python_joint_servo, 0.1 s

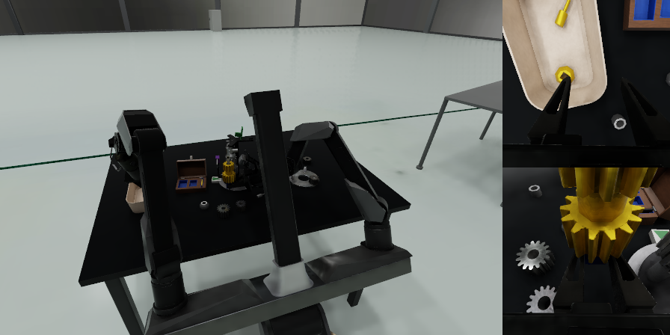R joints 47 114 -53 -52 21 -31, 322 79 77, 26 92 -30, 96 -26 2, 22. L joints 21 84 -66 26 -28 24, 364 377 108, 40 -19 -90, -23 -97 10, 52. Camera -512 246 680, 81 -25 -53, -29 -96 0
right.servo_j([0.816, 1.987, -0.932, -0.900, 0.360, -0.545])
right.gripper.move(0.022)
left.servo_j([0.362, 1.464, -1.146, 0.447, -0.482, 0.422])
left.gripper.move(0.052)

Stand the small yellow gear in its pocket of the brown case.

right.gripper.move(0.000)
left.servo_j([0.367, 1.370, -1.000, 0.314, -0.599, 0.479])
left.gripper.move(0.061)
